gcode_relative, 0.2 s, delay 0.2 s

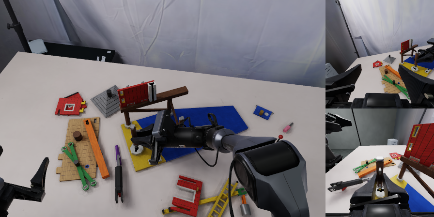R 351 83 96, 1 96 -28, 100 -2 -1, 15. L 186 303 215, 99 2 -10, 0 -98 -22, 100. Camera -16 -55 734, 60 10 -79, 16 -99 0

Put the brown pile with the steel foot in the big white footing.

T1 G91 G1 X-0.8 Y1.0 Z-1.8 A0.0 B0.0 C0.0 S0.0
